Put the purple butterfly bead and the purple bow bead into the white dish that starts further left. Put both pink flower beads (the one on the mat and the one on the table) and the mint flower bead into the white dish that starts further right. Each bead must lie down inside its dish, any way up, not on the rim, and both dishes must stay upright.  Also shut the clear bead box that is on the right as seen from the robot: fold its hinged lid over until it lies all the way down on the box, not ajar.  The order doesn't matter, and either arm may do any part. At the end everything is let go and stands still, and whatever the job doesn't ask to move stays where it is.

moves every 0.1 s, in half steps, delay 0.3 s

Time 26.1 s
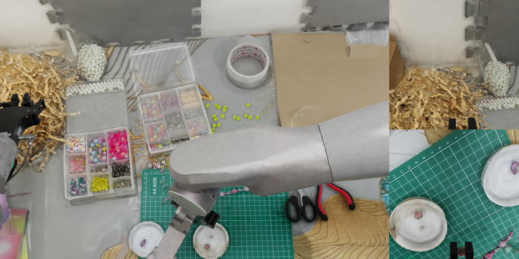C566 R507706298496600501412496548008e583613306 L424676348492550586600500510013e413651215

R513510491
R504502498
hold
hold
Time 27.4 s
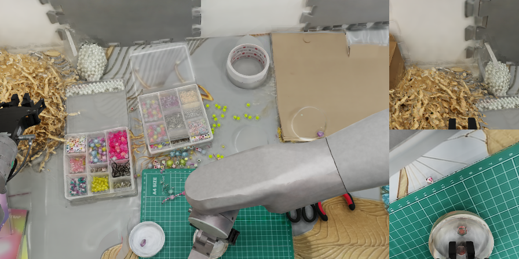C566 R515712293500600500409500542016e585613306 L424676348492550586600500510013e413651215

hold
hold
R498484500
R500468500
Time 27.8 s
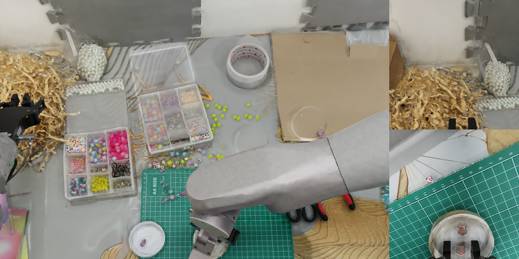C566 R515712293500600500409500542023e585612306 L424676348492550586600500510013e413651215

R513456515502498500500
R527454528502494500500
R555470555500490498500e548444499
R576486576500488498500e562446493
R599496600504488498500
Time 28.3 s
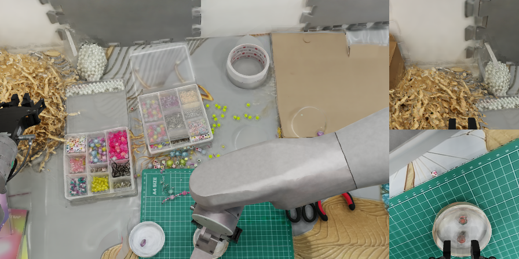C566 R516707293499600500408499540023e588609306 L424676348492550586600500510013e413651215

R606496606504488500500
R612498608502490500500
R612498608502490500500
R612498608502490498500
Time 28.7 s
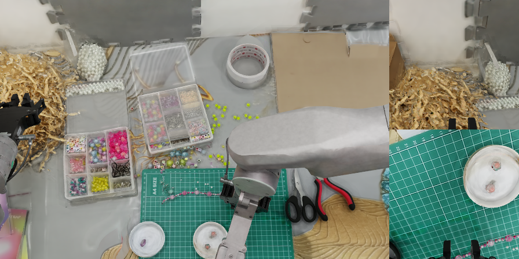C566 R533704309499600500404500528023e602600303 L424676348492550586600500510013e413651215

R612498606502490498500
R606498602502490500500
R601498596502490500500
R580506575502490498500
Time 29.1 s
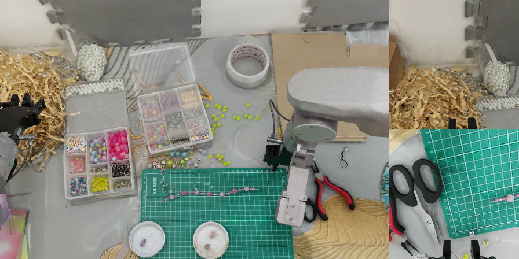C566 R554705330500600500401500517023e614597299 L424676348492550586600500510013e413651215

R561512555500490498500
R534524530500490500500
R521530517500492500500
R508522502
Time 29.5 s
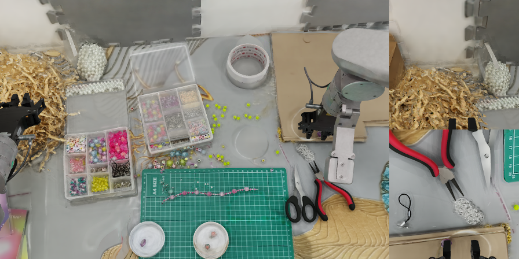C566 R569705344500600501400500509023e618597297 L424676348492550586600500510013e413651215

R504508500
hold
hold
hold
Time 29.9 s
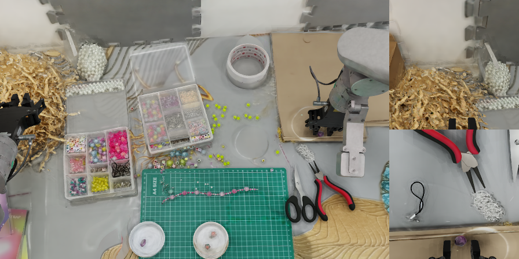C566 R573709347500600501400499505023e617599298 L424676348492550586600500510013e413651215

R500512500
R500524500
R502524498
R502516498
R502508500500502498486
R500504500500500498486
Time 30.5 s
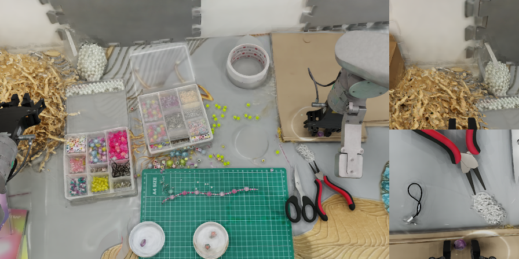C566 R572712347499600501400499505023e616601298 L424676348492550586600500510013e413651215

R500504498498500500490
hold
R502488500
R500476498
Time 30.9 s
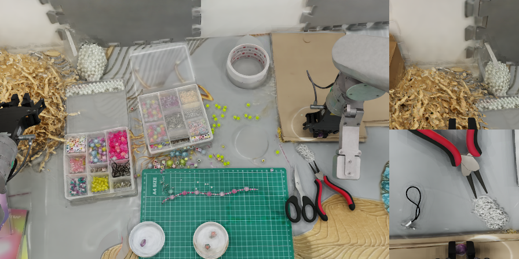C566 R572713347500600500400500505012e615601299 L424676348492550586600500510013e413651215

R492462496502502500500
R482454493502506502500
R455464477500508504500
R436478466500510504500
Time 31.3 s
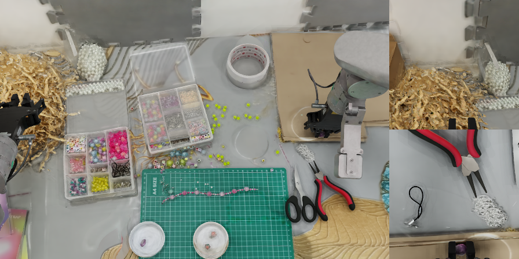C566 R572711346500600500400500505012e616600298 L424676348492550586600500510013e413651215

R405492445500510504500e485510509
R388496434500508504500e475518515
R374502421498508508500
R376502419498508506500
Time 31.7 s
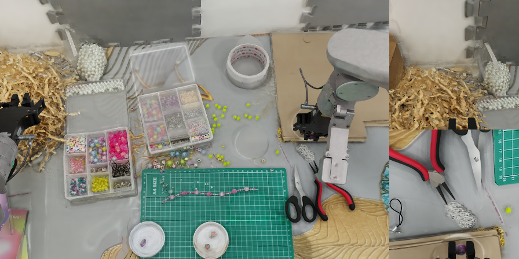C566 R563705341498600500401498513012e615598298 L424676348492550586600500510013e413651215

R378502421498508504500
R378502421498508504500
R378502421498508506500
R376500419496506506500
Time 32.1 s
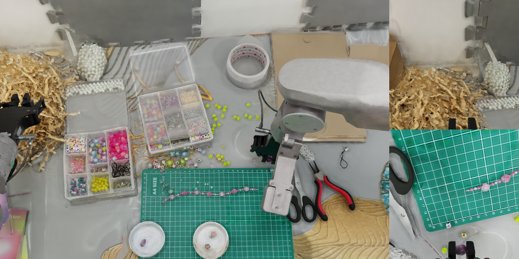C566 R540705327495600501403495522012e608601302 L424676348492550586600500510013e413651215

R376500419496506504500
R376502423498508504500
R378502421498508506500
R378502421498508506500
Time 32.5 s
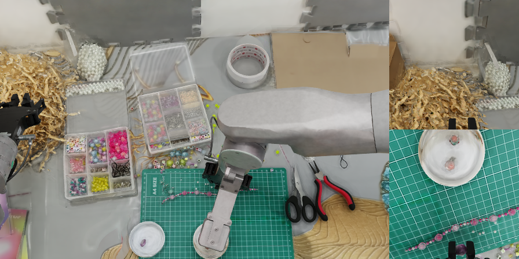C566 R516705313492600500405492529012e593605305 L424676348492550586600500510013e413651215

R400506434498510504500
R421510447498510504500
R450518467500508504500
R465524476500506504500
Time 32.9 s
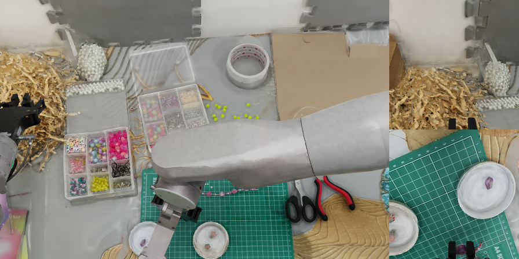C566 R493705299489599500408489537012e575611305 L424676348492550586600500510013e413651215

R485516489e492528494
R494508494e500518496
hold
hold
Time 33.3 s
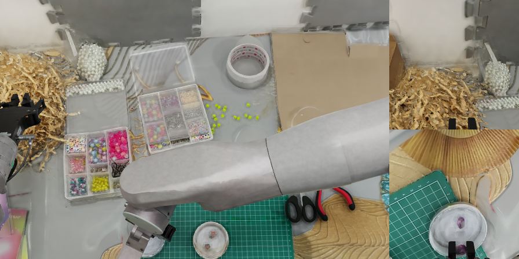C566 R484708293486599501410487542012e567616303 L424676348492550586600500510013e413651215

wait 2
R500508500
R500516498
R502516498
R502514498498498500500
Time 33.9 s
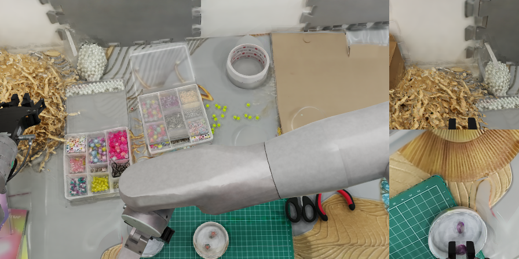C566 R483709293486599501410487542012e566618303 L424676348492550586600500510013e413651215

R500508500498500500509
R502504502500500500509e506512498
R500500500500500500507e506510498
hold
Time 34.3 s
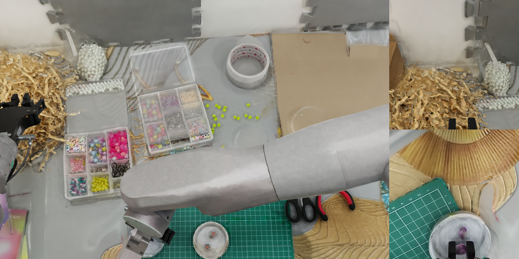C566 R483712292486599500410488542012e566620302 L424676348492550586600500510013e413651215

hold
hold
hold
R500488500
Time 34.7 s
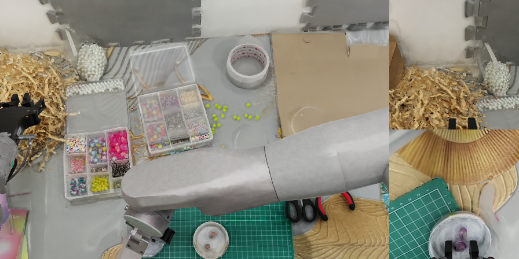C566 R483712292486599500410488542019e567621302 L424676348492550586600500510013e413651215

R502476502
R503464512502488500500
R507458520502476496500
R517470551504464494500
R524482575506454492500
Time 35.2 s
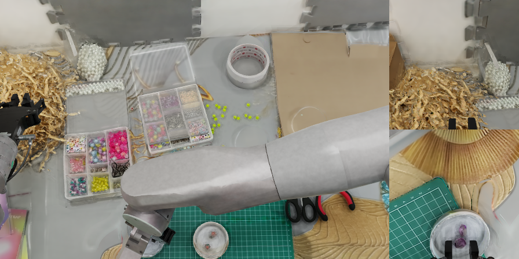C566 R484709292487599499409488541019e567619303 L424676348492550586600500510013e413651215

R535498594507454490500
R537502596507454490500
R530514576507454490500
R521522553507452490500
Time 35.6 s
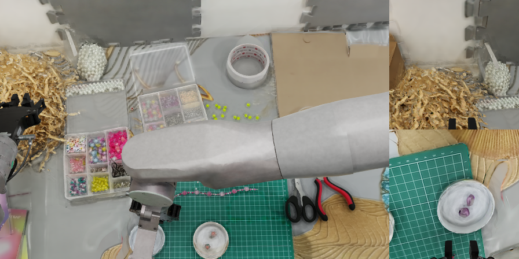C566 R487705301491600497401492513019e568613304 L424676348492550586600500510013e413651215

R509526527504460494500
R503526514502470494500
R500516504500484496500
R498506500
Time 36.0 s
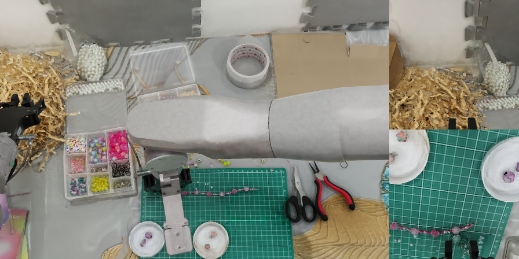C566 R493708314498600499402498478019e566610304 L424676348492550586600500510013e413651215

hold
hold
hold
R500514498
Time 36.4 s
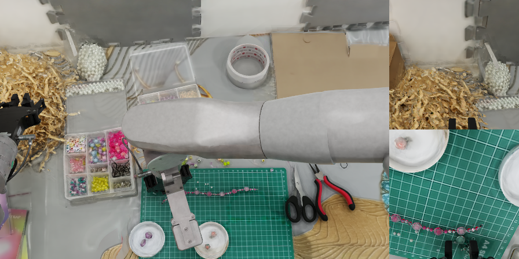C566 R493710315500600500405500469020e563611303 L424676348492550586600500510013e413651215

R500526498
R500524496
R500514498
R500510498500500502487e508520498
R502510498500500502488e510522499
R506510496500502500493
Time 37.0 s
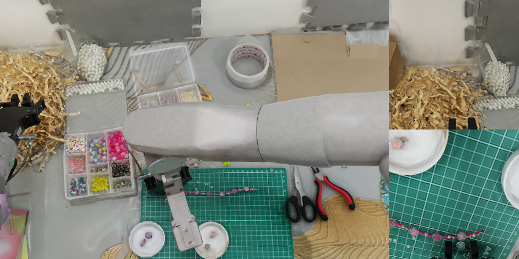C566 R493713315500600500405500468019e563613303 L424676348492550586600500510013e413651215

R506506496
R506494496
R506482496
R508466492498512498500
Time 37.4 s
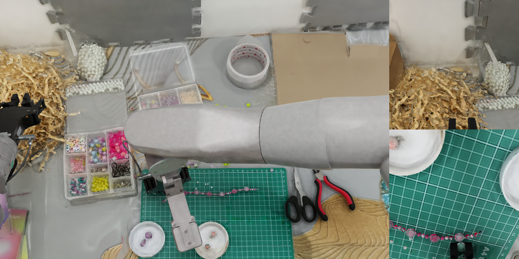C566 R492714315499600500405499469008e564615303 L424676348492550586600500510013e413651215

R508452492500524500500
R530462472502536500500
R551476451500546500500
R577490420498548500500
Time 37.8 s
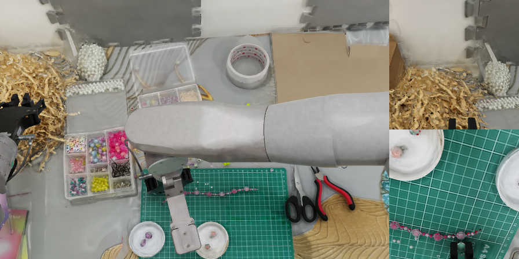C566 R494708314500600500403500477008e568613304 L424676348492550586600500510013e413651215

R589494407500548500500e580480508
R579504414498548500500e562484503
R561508439500546498500
R540514460500538500500
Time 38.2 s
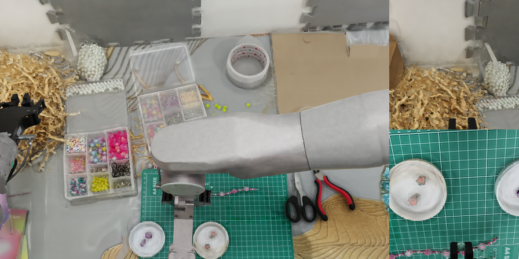C566 R504706302499600500400499508008e577611306 L424676348492550586600500510013e413651215

R528522468498530500500
R515516481498516500500
R505506490e500498500
R500500496e496490502
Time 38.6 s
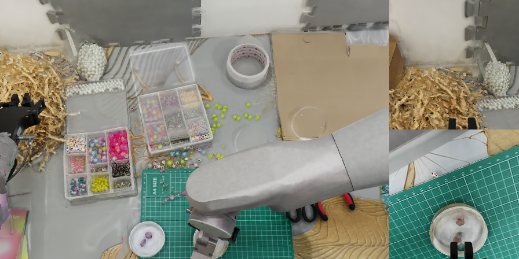C566 R515708291500600501408499540008e586611306 L424676348492550586600500510013e413651215

hold
hold
hold
hold
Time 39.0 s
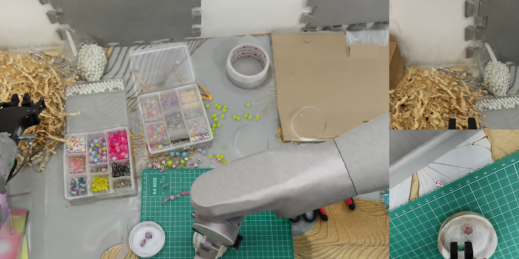C566 R516709290499600500409499542008e587612306 L424676348492550586600500510013e413651215

R502506502
R502512502
R500514502
R500512500
R500506498498500500508
R500504498498500500508
R500502500500502500506e494494502
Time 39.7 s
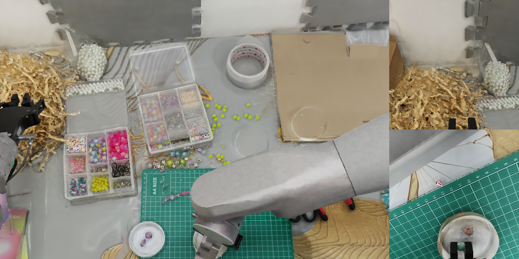C566 R516711290500600501409499542008e587613306 L424676348492550586600500510013e413651215

Re494494502
hold
hold
hold
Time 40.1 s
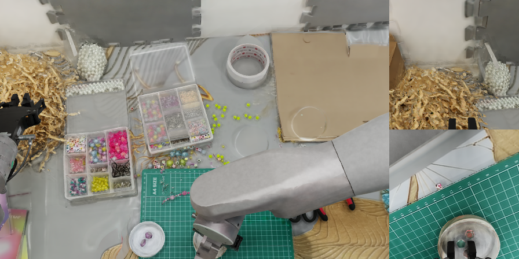C566 R516711290500600500409500542014e586613306 L424676348492550586600500510013e413651215

R500490498
R500478498
R500464500
R500456500
R500440494
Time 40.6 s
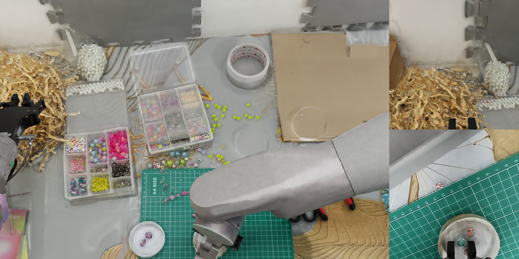C566 R516710290500600500409500542014e586611306 L424676348492550586600500510013e413651215

R501428486e502442502
R499436488e498442500
R498450496
R500474498
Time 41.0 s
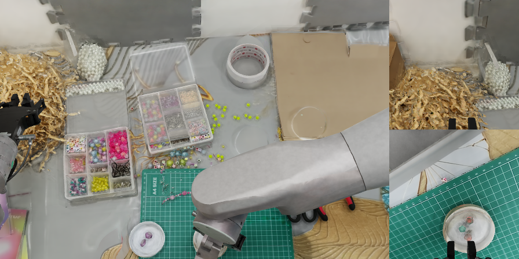C566 R516701288500600499410500543014e587606306 L424676348492550586600500510013e413651215

R500490500
hold
hold
hold
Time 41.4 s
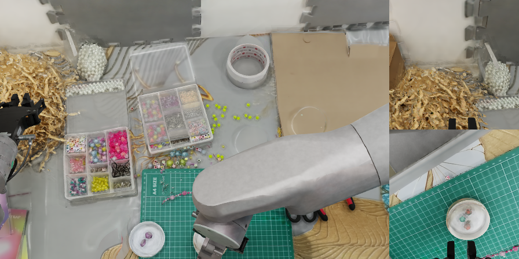C566 R516693286499600500409499542014e587599306 L424676348492550586600500510013e413651215

hold
hold
hold
hold
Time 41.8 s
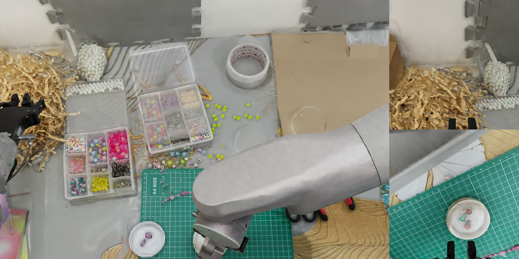C566 R516693286500600500409499542014e588599306 L424676348492550586600500510013e413651215

hold
hold
hold
hold
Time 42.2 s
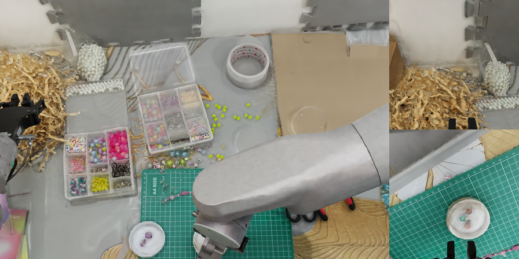C566 R516693286500600500409500542014e588599306 L424676348492550586600500510013e413651215

hold
hold
hold
hold
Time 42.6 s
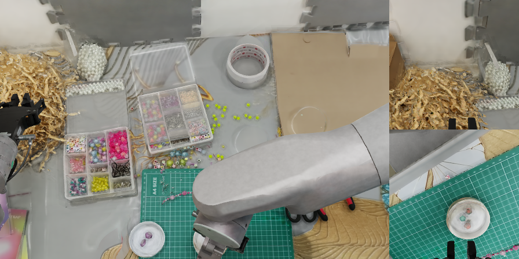C566 R516693286500600500409500542014e588599306 L424676348492550586600500510013e413651215

done
